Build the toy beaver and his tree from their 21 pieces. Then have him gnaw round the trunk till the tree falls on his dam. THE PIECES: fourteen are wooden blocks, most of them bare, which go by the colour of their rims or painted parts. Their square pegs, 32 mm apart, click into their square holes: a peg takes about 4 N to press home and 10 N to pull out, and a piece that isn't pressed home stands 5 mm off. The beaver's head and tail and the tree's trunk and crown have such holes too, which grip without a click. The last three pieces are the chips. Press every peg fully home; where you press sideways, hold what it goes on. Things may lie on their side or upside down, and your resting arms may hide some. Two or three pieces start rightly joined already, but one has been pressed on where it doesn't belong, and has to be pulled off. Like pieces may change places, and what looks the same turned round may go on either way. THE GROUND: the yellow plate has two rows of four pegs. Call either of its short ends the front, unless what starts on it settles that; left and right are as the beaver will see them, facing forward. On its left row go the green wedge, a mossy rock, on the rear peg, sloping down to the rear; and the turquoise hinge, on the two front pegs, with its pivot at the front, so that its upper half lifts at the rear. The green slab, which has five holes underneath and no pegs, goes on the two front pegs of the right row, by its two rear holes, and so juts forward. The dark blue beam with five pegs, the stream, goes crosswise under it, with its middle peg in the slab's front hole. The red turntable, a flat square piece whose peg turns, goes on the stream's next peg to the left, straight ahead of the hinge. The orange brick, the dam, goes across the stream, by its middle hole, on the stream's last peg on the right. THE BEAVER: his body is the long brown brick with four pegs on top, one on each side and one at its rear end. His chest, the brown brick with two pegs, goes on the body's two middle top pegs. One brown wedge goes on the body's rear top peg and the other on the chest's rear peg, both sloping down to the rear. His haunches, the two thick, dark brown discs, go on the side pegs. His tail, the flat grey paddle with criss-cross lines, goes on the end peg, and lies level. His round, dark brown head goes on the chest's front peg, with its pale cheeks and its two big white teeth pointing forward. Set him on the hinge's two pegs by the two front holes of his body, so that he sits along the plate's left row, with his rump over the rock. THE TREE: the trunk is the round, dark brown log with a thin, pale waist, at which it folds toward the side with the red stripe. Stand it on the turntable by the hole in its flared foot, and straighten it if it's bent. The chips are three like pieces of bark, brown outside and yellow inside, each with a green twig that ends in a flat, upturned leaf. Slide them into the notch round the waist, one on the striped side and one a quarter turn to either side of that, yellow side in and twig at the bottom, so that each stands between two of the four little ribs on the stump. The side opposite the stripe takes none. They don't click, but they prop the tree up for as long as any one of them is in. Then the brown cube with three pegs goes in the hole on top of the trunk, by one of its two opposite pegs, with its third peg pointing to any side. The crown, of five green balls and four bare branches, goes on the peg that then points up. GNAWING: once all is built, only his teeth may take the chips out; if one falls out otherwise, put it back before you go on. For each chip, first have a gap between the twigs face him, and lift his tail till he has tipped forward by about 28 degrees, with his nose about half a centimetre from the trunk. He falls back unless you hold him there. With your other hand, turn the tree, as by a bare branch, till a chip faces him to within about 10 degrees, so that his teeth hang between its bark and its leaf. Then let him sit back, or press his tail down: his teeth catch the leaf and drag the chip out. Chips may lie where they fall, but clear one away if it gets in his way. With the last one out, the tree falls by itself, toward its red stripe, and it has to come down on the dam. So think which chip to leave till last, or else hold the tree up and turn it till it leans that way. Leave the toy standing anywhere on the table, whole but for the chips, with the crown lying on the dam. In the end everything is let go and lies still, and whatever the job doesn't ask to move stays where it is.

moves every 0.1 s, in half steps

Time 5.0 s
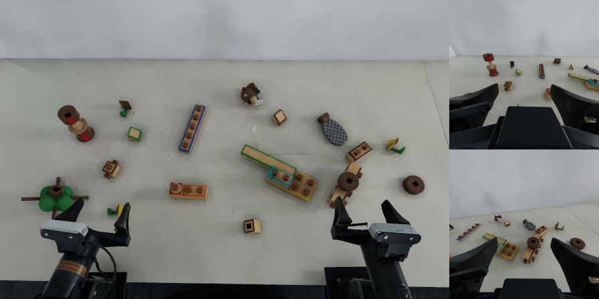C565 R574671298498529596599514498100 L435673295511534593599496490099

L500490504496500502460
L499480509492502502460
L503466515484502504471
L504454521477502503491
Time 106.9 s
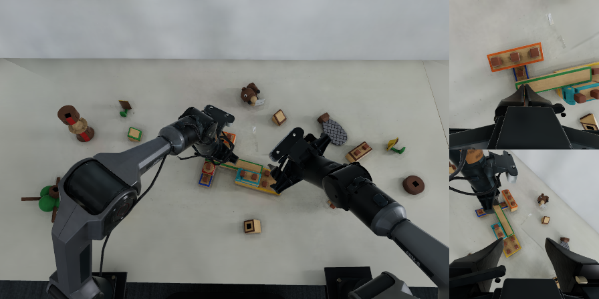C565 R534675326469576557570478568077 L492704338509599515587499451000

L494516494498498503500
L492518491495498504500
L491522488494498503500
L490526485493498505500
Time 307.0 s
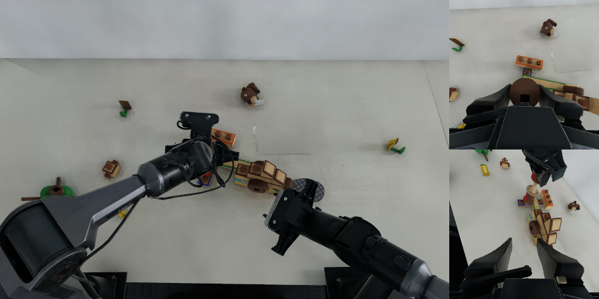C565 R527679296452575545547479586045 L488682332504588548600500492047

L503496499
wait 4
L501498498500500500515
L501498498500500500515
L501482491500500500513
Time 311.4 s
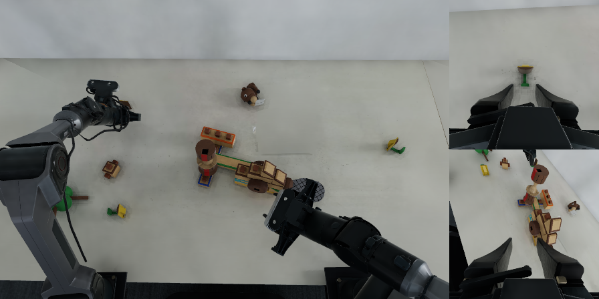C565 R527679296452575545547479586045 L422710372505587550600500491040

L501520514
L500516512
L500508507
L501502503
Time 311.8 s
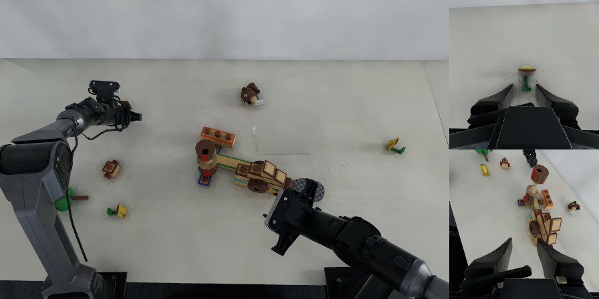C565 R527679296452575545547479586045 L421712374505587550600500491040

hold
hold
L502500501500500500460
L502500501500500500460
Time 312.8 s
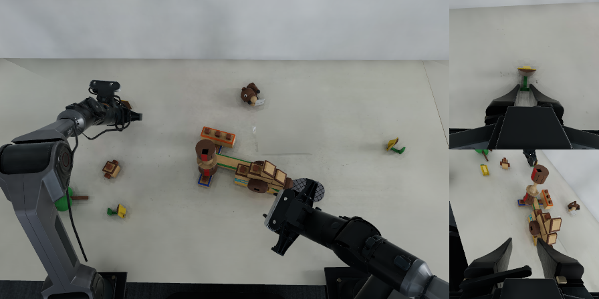C565 R527679296452575545547479586045 L421712374505587550600500491015

hold
hold
hold
L498480499
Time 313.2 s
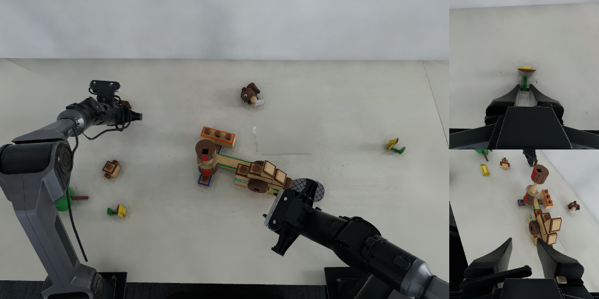C565 R527679296452575545547479586045 L421712374505587550600500491015

L500462500
L516438479494520503490
L533420459487540506490
L564428429481572510490
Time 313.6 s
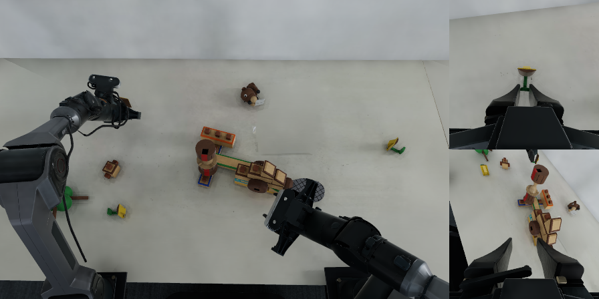C565 R527679296452575545547479586045 L424704371509589546598501480015

L584444406477596512490
L602458390482612508490
L613464380484618500490
L619466377490618490490
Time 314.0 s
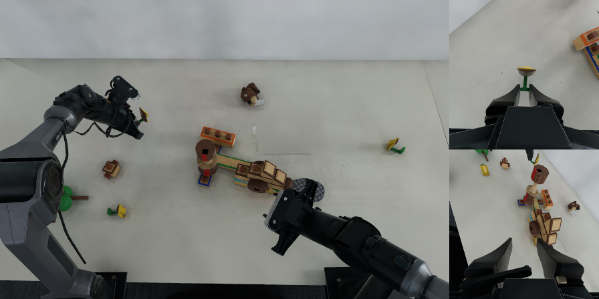C565 R527679296452575545547479586045 L439696356527592528569502428015

L622462376496618484490
L622460381502614476490
L621458383506608469490
L611472403505586471490
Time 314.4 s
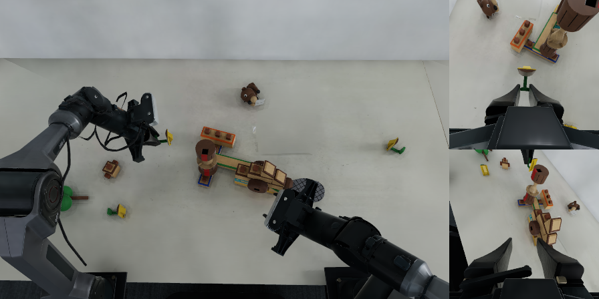C565 R527679296452575545547479586045 L455690341545589509521499402015

L602484418503564474490
L580498445501536482490
L560508463498518487490
L536506477495508493490
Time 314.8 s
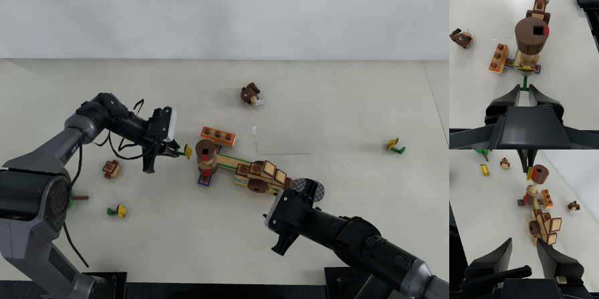C565 R527679296452575545547479586045 L468689333555584498494501400015

L522504485496502495490
L516504488
L513504489
L513504489
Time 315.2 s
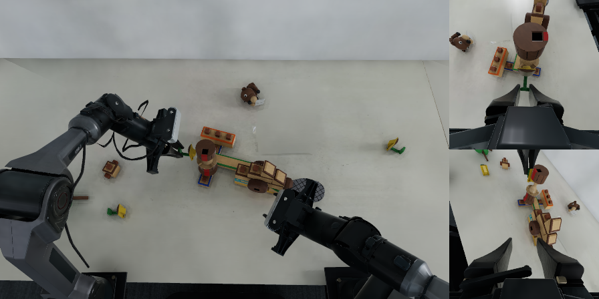C565 R527679296452575545547479586045 L471689332555583498493502400015

L511502488495500497490
L509502489495500497490
L507504488495500497490
L506504490495500497490
L506502490495500497490
L506502490495500497490
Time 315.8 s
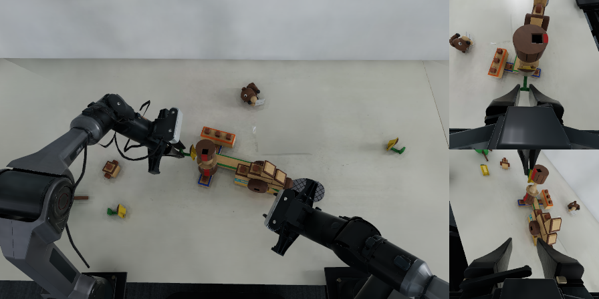C565 R527679296452575545547479586045 L472689332555583498493502400015

L504504489495500497490
L503504490
L502502492
L501500494
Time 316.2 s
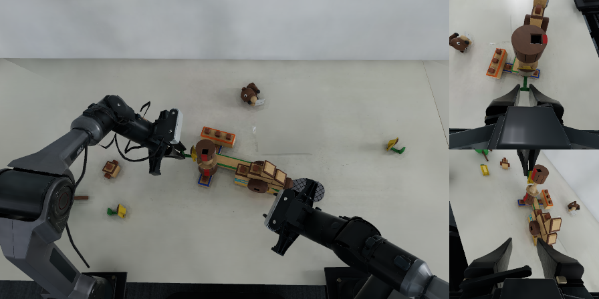C565 R527679296452575545547479586045 L472690332556583497494501400015

L500500496
hold
hold
hold
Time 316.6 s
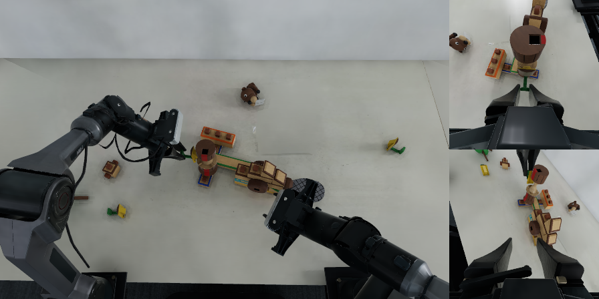C565 R527679296452575545547479586045 L473690331556583497493500400015

hold
L497502501498494499490
L496504502495490497490
L501504503497492498490
L505502503
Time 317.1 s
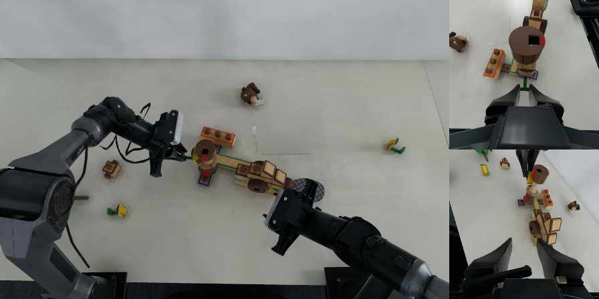C565 R527679296452575545547479586045 L473690330557582496495498400015

L505502503
L504502505
L506502506502498504490
L505504507
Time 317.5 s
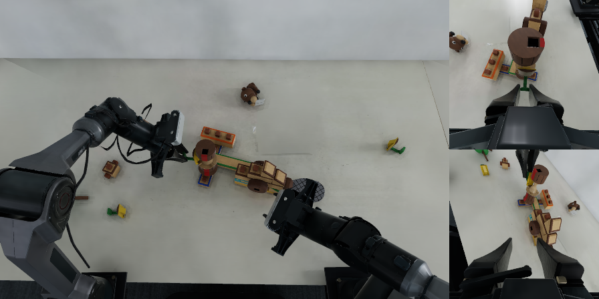C565 R527679296452575545547479586045 L474690330557582495495497400015

L502504508503496506490
L499504509503496511490
L499502509505498512490
L502500508505498512490
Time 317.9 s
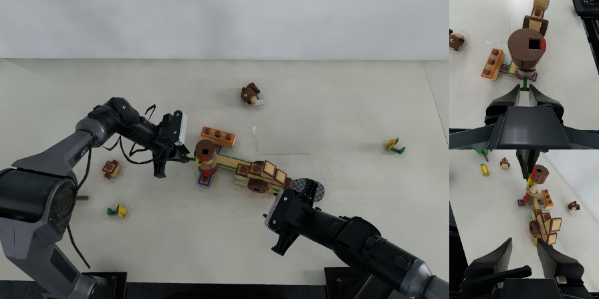C565 R527679296452575545547479586045 L475690330555583495497497400015

L504500509506500510490
L504500509505500507490
L507500508506500506490
L507502508504500505490
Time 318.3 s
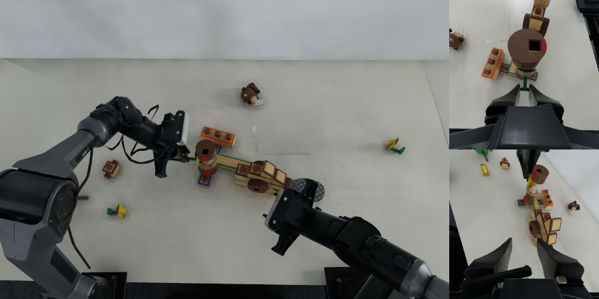C565 R527679296452575545547479586045 L475690330553585496497497400015

L507502508505500503490
L505502507
L503502506
L505502507
L505502507
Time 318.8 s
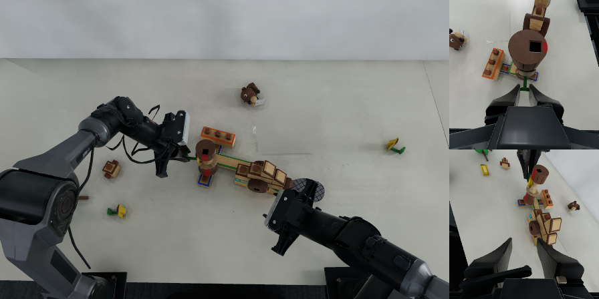C565 R527679296452575545547479586045 L476690330553585496497498400015

L503502506
hold
hold
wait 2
R506498517500502496495 L499500502499498502515
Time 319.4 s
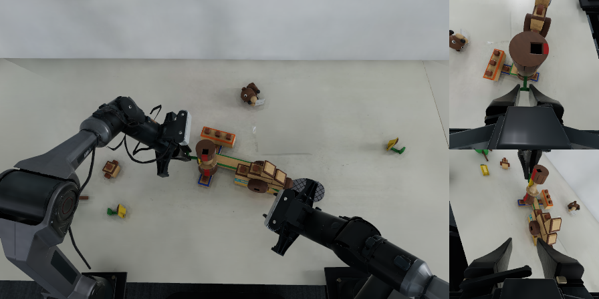C565 R527679296452576545546479586044 L476690331552585497496499400016

R512494535501506491495 L497500501500498500515
R526488568500510484500 L487484502500498500511
R537482593499514478500 L475466504
R558484616495516472500 L463436497501494503500
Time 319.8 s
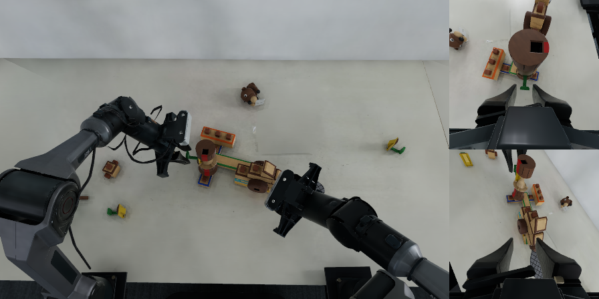C565 R531679308463580547549474583041 L475690330551586497497498400029

R576488629492516470500 L452406491505488507500
R596492629488514472500 L461394455509472517500
R608496625485512473500 L474394421509458524500
R621504611482510478500 L481408397513446521500
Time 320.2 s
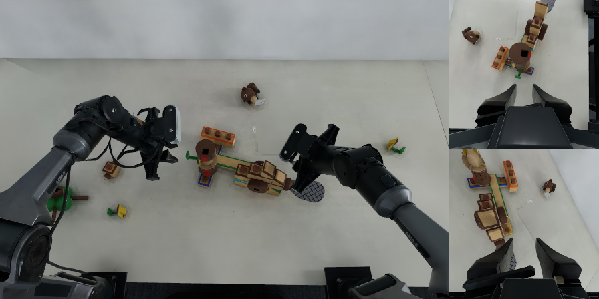C565 R544678327478587545552471580041 L470675325544590507509503400029

R628508602480510482500 L480424390519438515500
R639512587478508485500 L475438403524438502500
R643514576479506488500 L473448415527440493500
R651518559479504492500 L474460437525450484500
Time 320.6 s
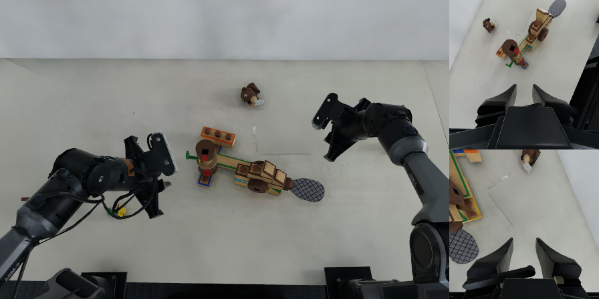C565 R570681346491593535555476580041 L467663305532589531542516411029

R655522548479502497500 L478468450524458479500
R658526531481500501500 L483476469518470480500
R657530519482500503500 L487482479514478483500
R656534502484500507500 L492488491509488489500
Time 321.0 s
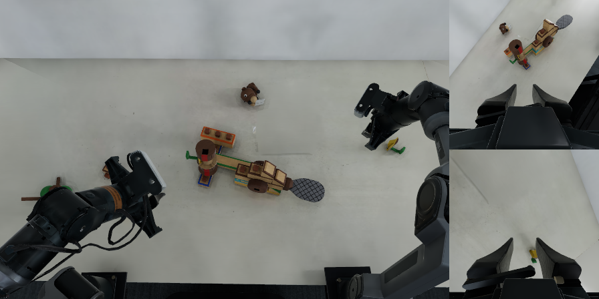C565 R594686352492596527556482581041 L465661299533584543556519420029

R656536490484498512500 L495492497506494494500
R645540477485498514500 L496492502
R632540467488496516500 L496492502
R601542461490496517500 L496494502
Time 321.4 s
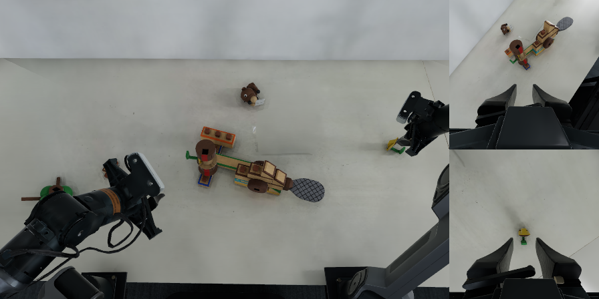C565 R622696349485597518558493581041 L465660299534583545558519421029

R574542460490494517500 L496494502
R533536475493494512500 L496494502
R502530489495494509500 L496496502
R491514499499496506500
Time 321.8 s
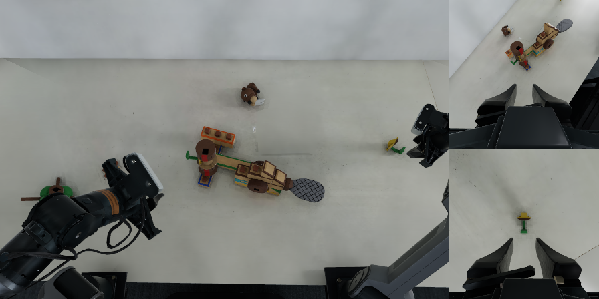C565 R629703345479597514557500582041 L465660299534582546558520421029

R492502502
R493496500
R495494501
R495494501
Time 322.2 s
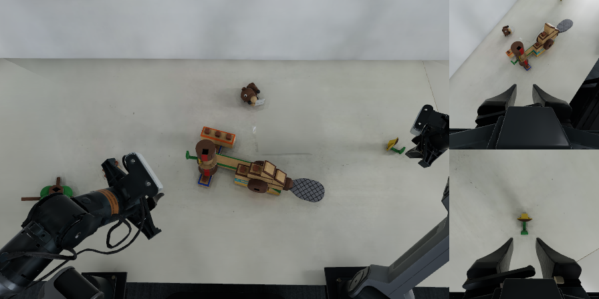C565 R629703345478597514556500583041 L465659299534582546559520421029

R496494500
R496494500
R497496498
R498496499
R498496499
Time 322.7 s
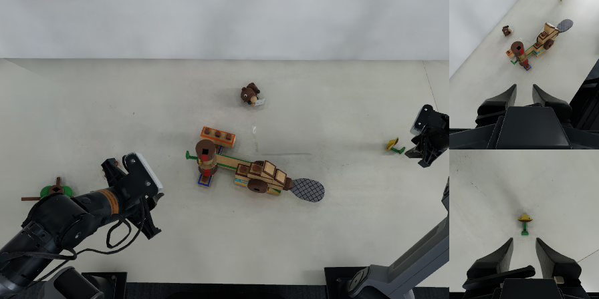C565 R629703345478596514556501583041 L465659299534582546559520422029

hold
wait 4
R497508505
R495520509501498498500
R492532509
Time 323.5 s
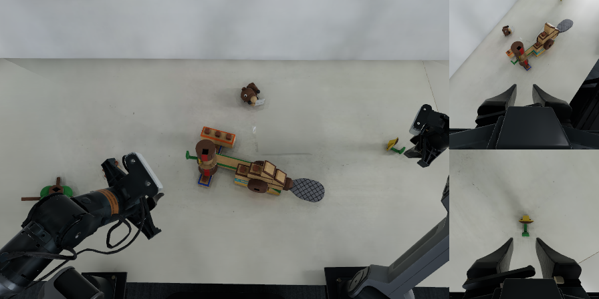C565 R628703345477596514555501583041 L465659299534582546559520422029

R492544509
R493552508
R494552503
R495544501
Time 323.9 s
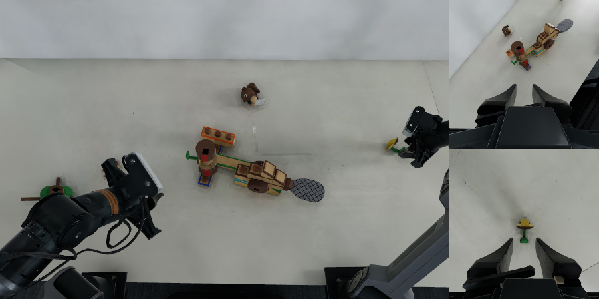C565 R627708347478596514555500584041 L465659299534582546559520422029

R495538501
R497528501
R498524499
R499520497
